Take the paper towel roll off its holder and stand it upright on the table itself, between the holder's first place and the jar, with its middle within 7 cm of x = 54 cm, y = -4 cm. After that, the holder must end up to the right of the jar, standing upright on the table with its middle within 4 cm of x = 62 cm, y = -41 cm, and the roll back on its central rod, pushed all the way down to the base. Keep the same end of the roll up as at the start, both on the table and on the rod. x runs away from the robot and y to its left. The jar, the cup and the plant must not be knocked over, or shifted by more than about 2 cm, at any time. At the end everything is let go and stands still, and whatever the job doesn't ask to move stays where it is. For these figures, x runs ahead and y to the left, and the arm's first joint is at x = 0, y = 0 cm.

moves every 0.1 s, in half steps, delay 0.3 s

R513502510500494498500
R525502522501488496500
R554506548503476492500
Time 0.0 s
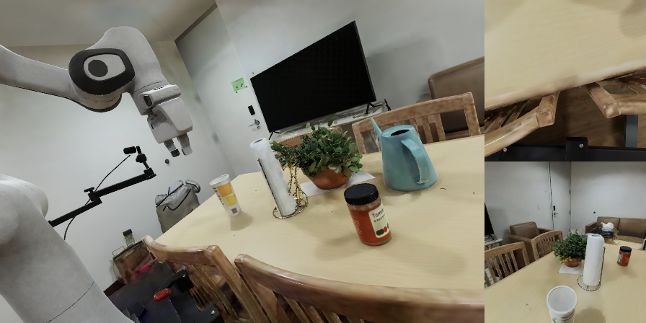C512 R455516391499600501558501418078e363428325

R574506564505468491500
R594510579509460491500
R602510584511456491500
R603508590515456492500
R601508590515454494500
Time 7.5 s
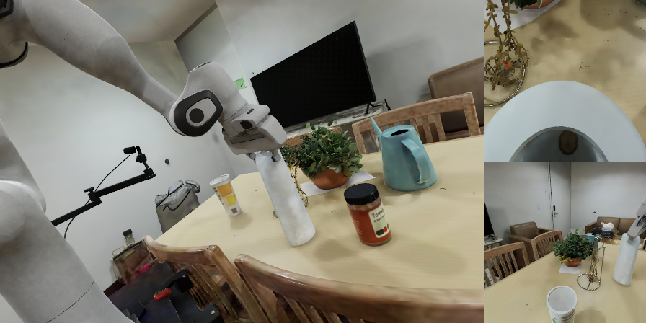C512 R502545409520596517563500422063e411427358

R500502500500500498517
R500502500500500498517
R498502500500500500514
hold
hold
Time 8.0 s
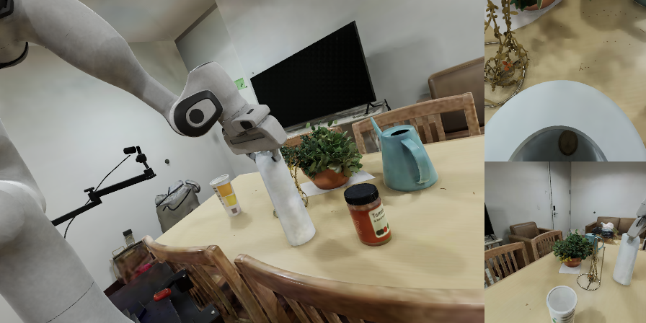C512 R502545409521596517563500422072e411427358

hold
hold
hold
R497486496
R495472493
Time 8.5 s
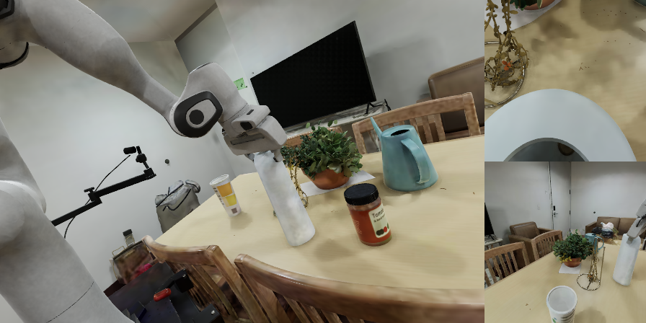C512 R502546409521596517563500422076e411427358

R485438488
R480418483498502498500
R476418497498498498500
R478434511498494500500
R481470554500484502500
R483488582500478500500
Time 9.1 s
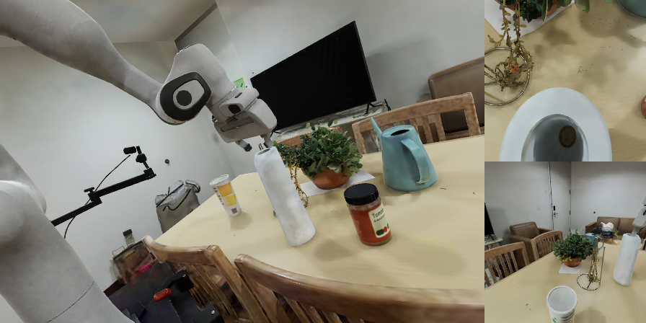C512 R499532407522596518563500423076e403424351

R481506608500474500500
R485510611500472500500
R489508595502476500500
R492506578500480502500
R496504548500488500500
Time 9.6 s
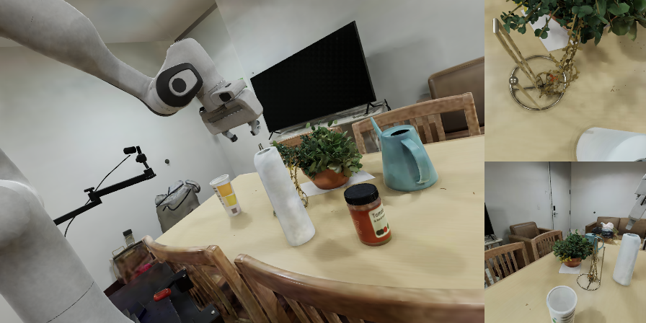C512 R493526425518596521577499436076e400423352

R497502534500492500500
R500502514
R501502504
hold
hold
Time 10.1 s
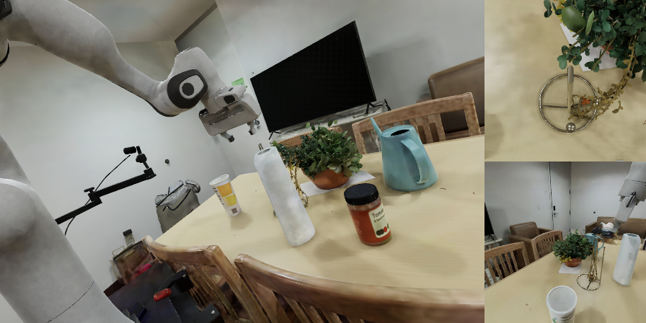C512 R491527440515596523585500447076e405425359

hold
R512508514500500500460
R521518525500500502460
R541536552500498502471
R553548568500498500492
R546560561500498500511
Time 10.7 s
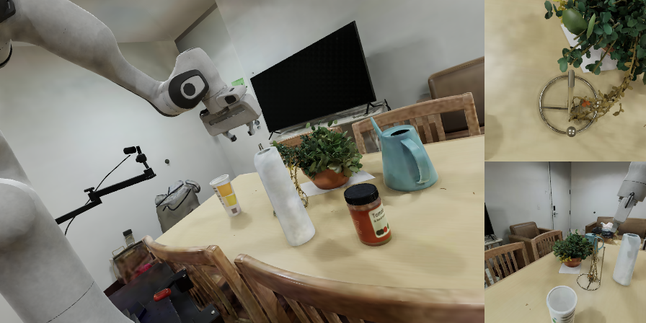C512 R492528442515596523585500447051e407427361

R531568540
R513550520
R508534513
R503512506
hold
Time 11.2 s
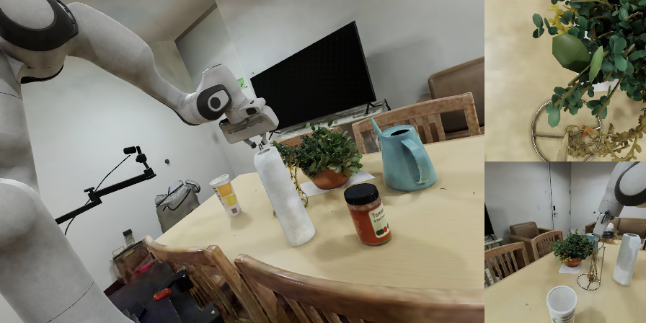C512 R501542454514596523586500448032e419435374

hold
hold
hold
hold
hold
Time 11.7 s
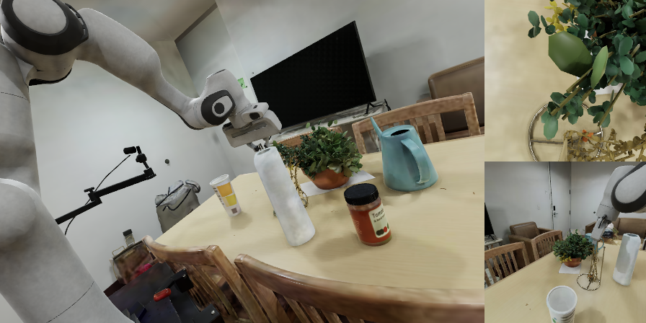C512 R502545455514596523586500448032e421437376

R500500500500500500469
R500500500500500500469
R500500500500500500484
R500500500500500500495
R500500500500500500495
R500500500500500500495
R492486497
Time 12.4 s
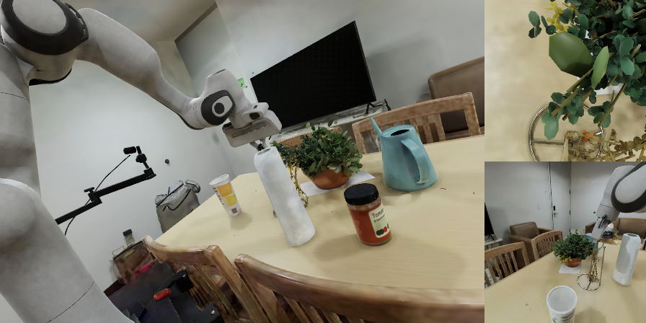C512 R502545455514596523586500448005e420436376

R486472496
R458450484
R434440477
R425424472500504498495
R435410473500506498495
R464386481500510500496
R485374490498512500495
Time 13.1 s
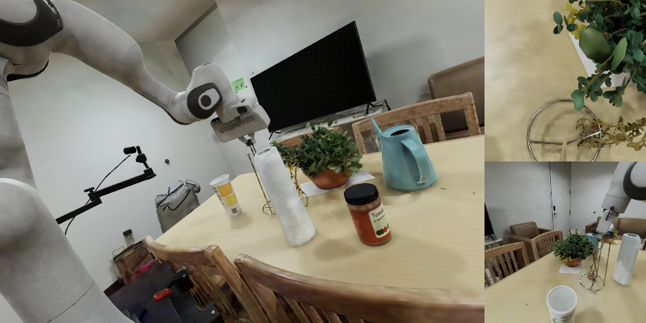C512 R493535452514596524585501448005e413431369

R500366498498512500495
R500370498498514500495
R503370494498516500495
R508370489498518500495
R522376473498524502495
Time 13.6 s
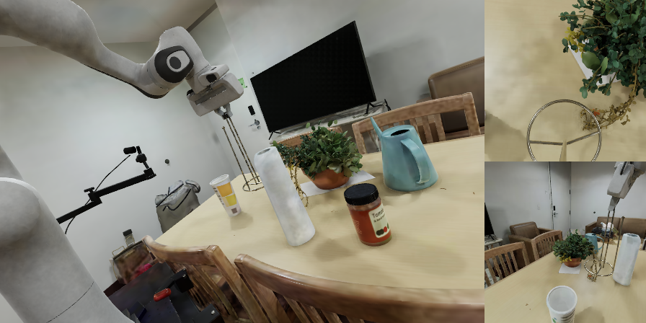C512 R486504449516596523580500440005e399424355

R536382456498530500495
R556406431498536500495
R565424418498540500495
R577458405498542500495
R582474402498544500495
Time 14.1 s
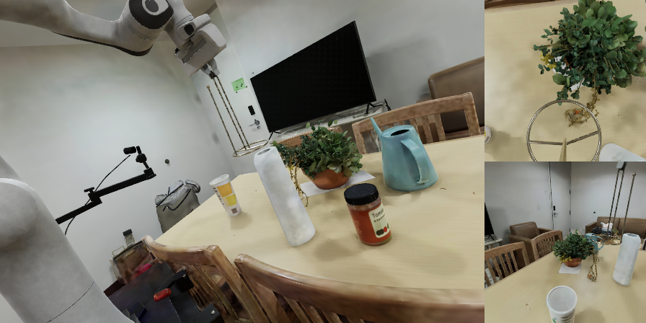C512 R491472442521596518565501424005e395423349

R582496402500544500495
R584500400500542500495
R582506402498540500495
R582510402498538500495
R581520404498538500495
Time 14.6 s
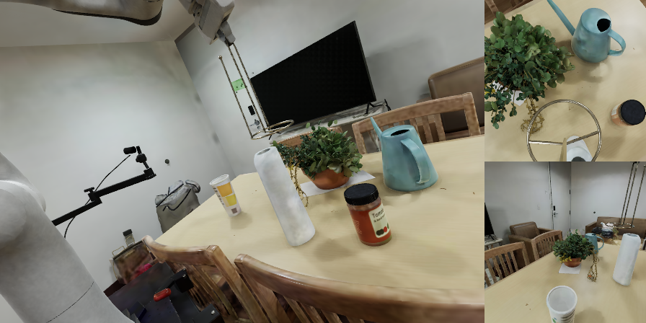C512 R512464417526596509530501405005e398423348

R582526402500536498495
R581536406500534498495
R579542408500532500495
R579546410500530500495
R579546410498528500495
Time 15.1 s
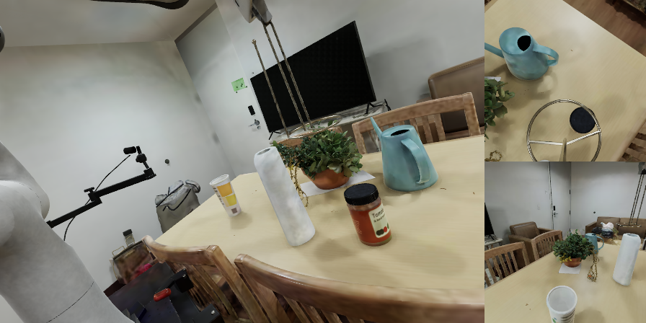C512 R533470391527596499495501400005e407425350

R576550411498528498495
R576552413500530500495
R571564419500528498495
R567574422500526500495
R552594440500522498495
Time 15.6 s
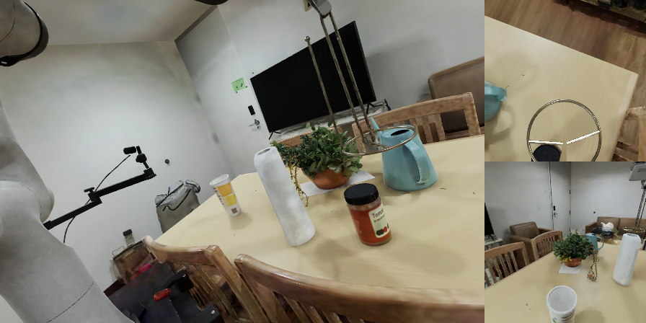C512 R553484366525596491467500405005e421430352

R545604452500520500495
R530614470500516498495
R521620481500514498495
R507616493500510498495
R502610498498506500495
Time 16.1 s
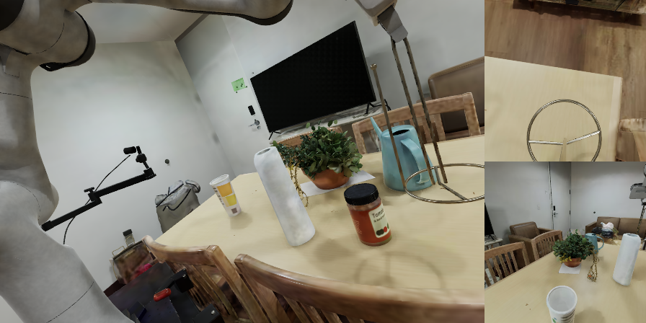C512 R567509349523596486448500415005e437440354

R502584502
R502566500500504498495
R502542498
R500530498
R502518500
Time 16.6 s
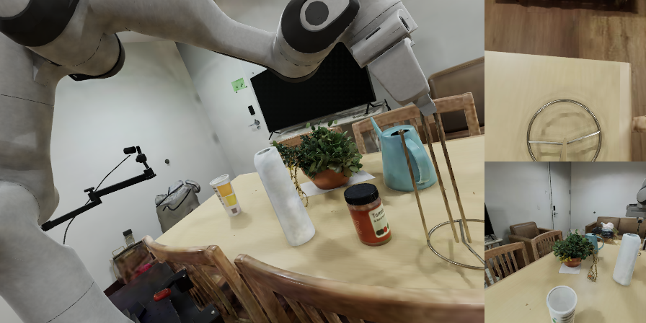C512 R569538348522596484442500418005e446448357

R502516500
R502508498
R500508498
R498508498
R498508498
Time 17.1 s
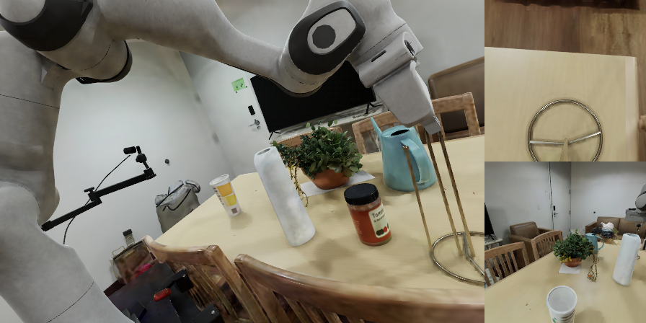C512 R569544348522596485442500419005e448451358

R498508498
R498508498
R499508496
R499508496
R498504498498502500540
R498502498498502502540
R494486501498500502540
R491466505498500500540
R480432511498498500528
R470412516498498500518
R445418535498484502500
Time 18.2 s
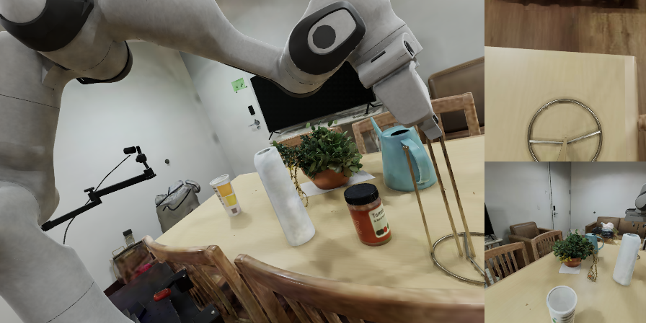C512 R569543348522596484442500419056e447450358

R425440546498472502500
R401482563500458500500
R392500568500450498500
R385510571500448498500
R390506570500448498500
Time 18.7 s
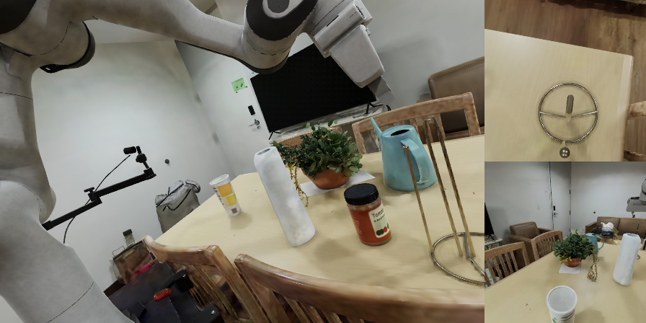C512 R557526357523596487456499410078e433437356

R390504570502446500500
R390506570502446500500
R389508572502446500500
R389508574500446500500
R394506569500450500500
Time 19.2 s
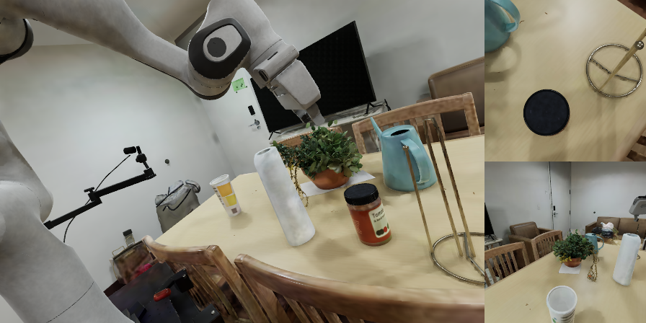C512 R528527377527596500505499400078e413427351

R400504565502452500500
R418504552502460500500
R434504544502468500500
R456502526500480500500
R469502518502488500500
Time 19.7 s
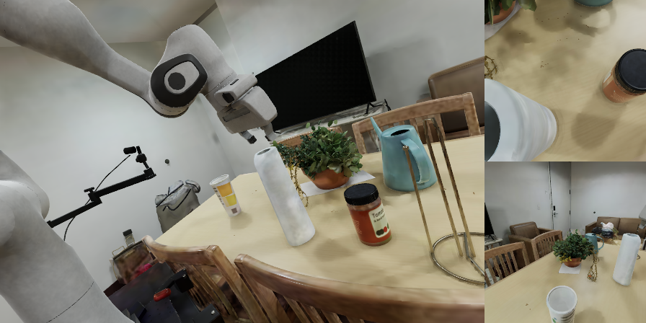C512 R501528395523596513551499414078e398423346

R487500506500494500500
R496500501
hold
hold
R509510509500502500500
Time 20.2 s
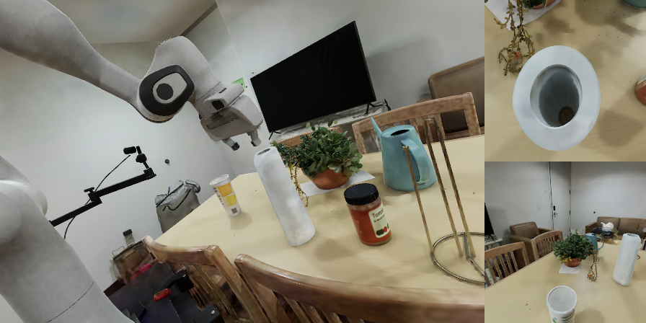C512 R492529401521596517563500422078e395422344

R517518520500504500500
R526542532502506498500
R528556534
R523560523
R520552517
R513536510
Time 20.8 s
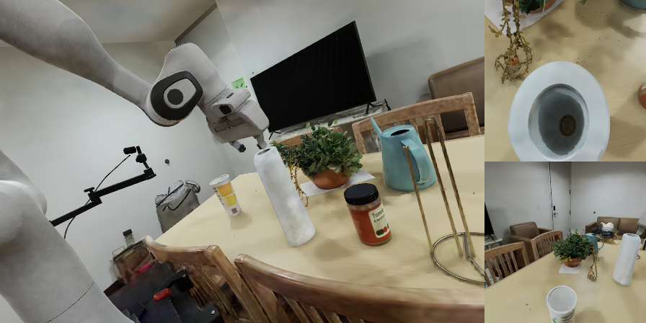C512 R496535405522596516560500420078e400423349

R509530509
R505514507
R504504503
hold
hold
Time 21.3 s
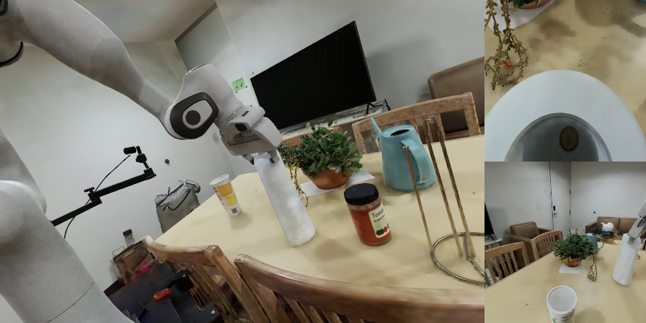C512 R500546409522596517560500420078e410426357

hold
R498500500500502500472
R498500500500502500472
R498500500500500500487
R500500500500500500488
R500500500500500500488
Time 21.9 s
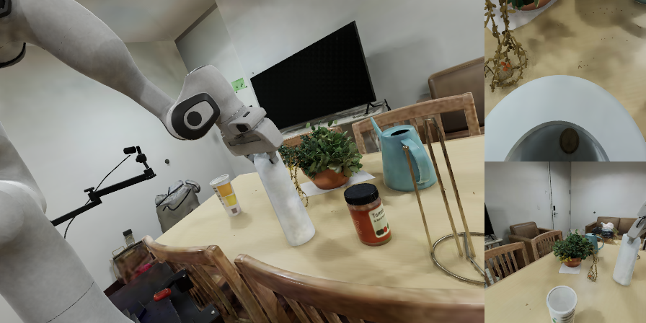C512 R500546409522596517560500420064e411427358

hold
R500484500
R500470500
R500432500
R502406498
R511382491
R519376482498500502490
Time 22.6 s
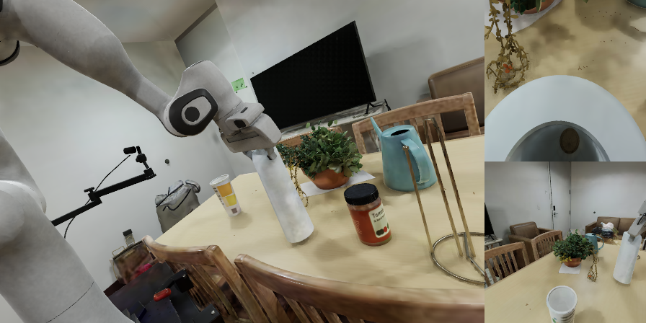C512 R500541409522596517560500420063e408426355

R532380470498498502490
R541384463
R555394449498496502490
R562404442
R573416435500496502490
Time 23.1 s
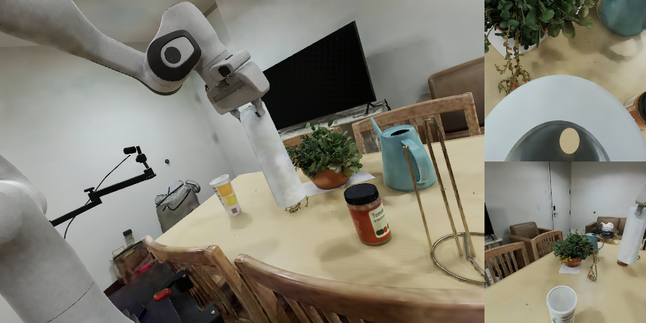C512 R505511405522596517560500420063e396422345

R580426432500494502490
R586436429500494502490
R586438427500494500490
R586440427
R587444423500494502490
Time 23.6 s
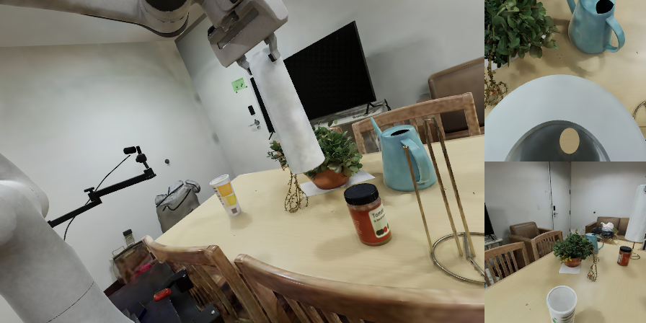C512 R522488387521596517563500422063e399423343

R592456419500494502490
R596464418
R593478422
R591484425
R575492437
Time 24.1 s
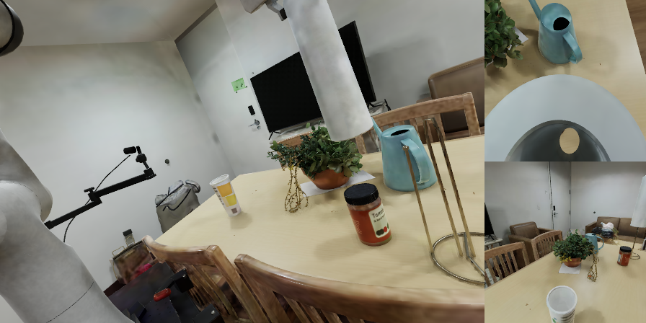C512 R545474366521596517566499425063e414427347

R561498448
R538498469
R529498480
R513500494
R506500499
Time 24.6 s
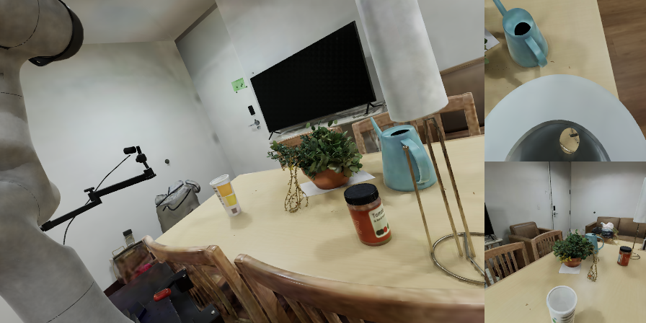C512 R564472349520596517566500425063e433436349

hold
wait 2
R501510506502498500490
R503520510
R505536509
R508542503
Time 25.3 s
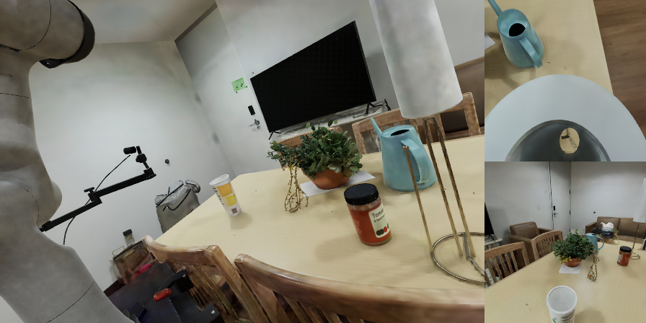C512 R566472347520596518567500425063e437439349

R506546499
R509548495
R506548497
R504550501
R502560502
